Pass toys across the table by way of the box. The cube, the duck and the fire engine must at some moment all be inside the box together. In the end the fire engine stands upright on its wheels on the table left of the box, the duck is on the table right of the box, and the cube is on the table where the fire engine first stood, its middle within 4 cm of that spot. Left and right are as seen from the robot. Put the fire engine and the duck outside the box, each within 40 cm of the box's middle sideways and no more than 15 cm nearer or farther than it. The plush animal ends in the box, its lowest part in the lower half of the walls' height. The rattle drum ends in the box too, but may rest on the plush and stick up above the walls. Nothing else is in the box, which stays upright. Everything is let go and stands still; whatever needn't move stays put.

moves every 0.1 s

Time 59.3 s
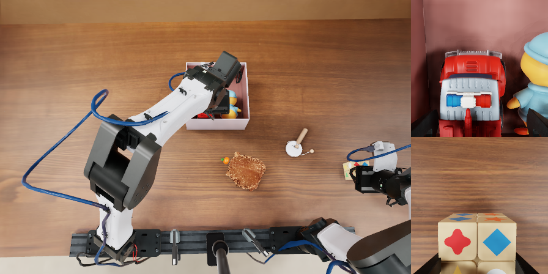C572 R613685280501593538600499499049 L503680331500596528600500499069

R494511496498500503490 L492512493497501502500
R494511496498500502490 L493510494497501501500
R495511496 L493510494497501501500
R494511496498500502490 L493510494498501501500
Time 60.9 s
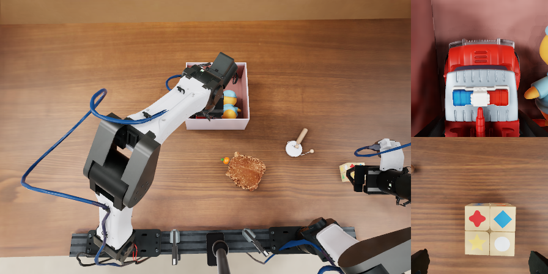C572 R610674278496594534600505500079 L500680330497597523600503498049

R497452517502501493500 L508449518505500497490
R489465514500502496500 L508448511504500498490
R493475510500503497500 L507460508504500498490
R493478511501504496500 L508457509505500497490
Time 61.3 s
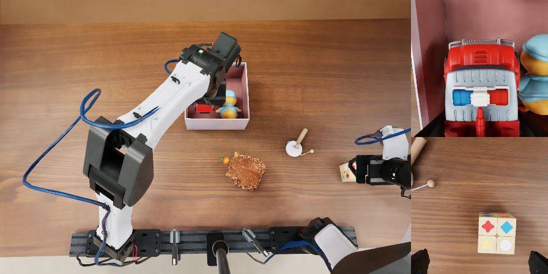C572 R606666282497594533600502502079 L501667332498597523600503498049

R489481512500504496500 L506454505503500498490
R484480514500504496500 L507446507504500498490
R491482510501505497500 L508459509505500497490
R487483513500506497490 L498471503504500498490
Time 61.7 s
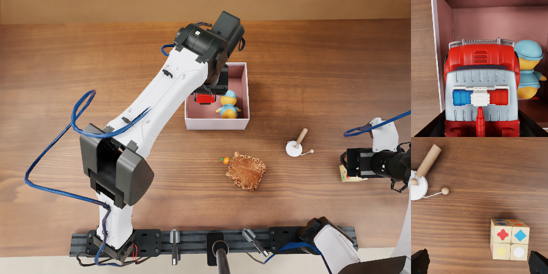C572 R600664286498595532600501503077 L501654333499597525600501498049

R480483518500506497490 L486478494
R472483522500505496494 L473479490
R472484522500507496500 L465478488503500499490
R473485523500508496500 L461478488504501498490
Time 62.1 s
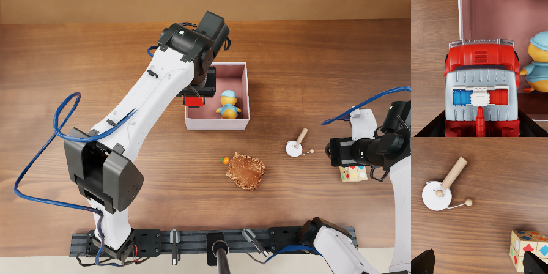C572 R588663292499596529600499506070 L492653330498597522600503500049

R475486524501509496500 L461481490505502498490
R475489525500510497500 L462489490504502498490
R474490526501510497500 L463495491503503499490
R474489528502509496500 L465501492503503499490
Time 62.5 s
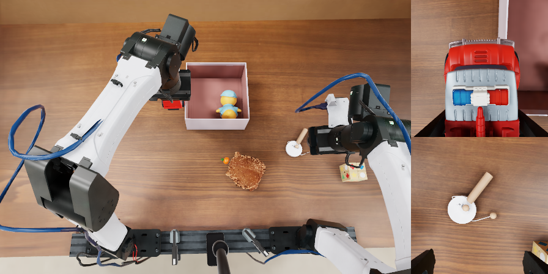C572 R577663298501597525600498505070 L477654328498597524600502501049

R473488529502509496500 L467505492503503499490
R473488530502508497500 L471511492502503499490
R472488530502508497500 L475515493502503499490
R472488529502508497500 L481520494503503499490
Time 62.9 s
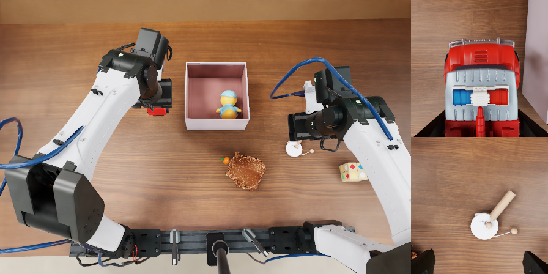C572 R566663307503597523600496504070 L467662326499597524600501501049

R471489528502507497500 L485523494502503499490
R471490526502507497500 L491516495502503500490
R470490526502507497500 L496508497502502500490
R469490527501506497500 L500502500503502499490
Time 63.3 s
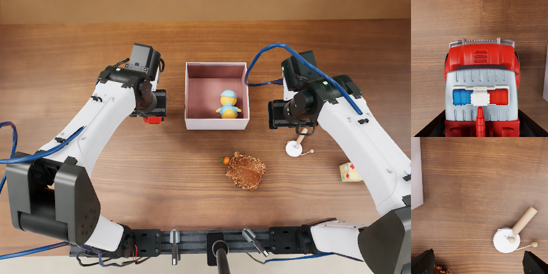C572 R554663314506598521600494502070 L463671325499597523600501499049

R469490527501506497500 L500500501503501499490
R469491527502506497500 L500501500503501499490
R469491527502506497500 L501502500503501499490
R468491527502505497500 L501503500
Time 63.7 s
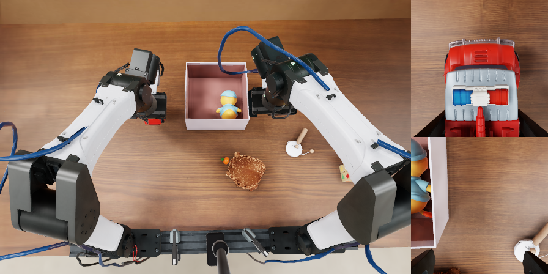C572 R543663322508598518600492501070 L462674324499597524600501498049

R468492528502505498500 L501503500
R468492527502505498500 L501502501
R468493527502504498500 L501502500
R467494527502504497500 L502500501
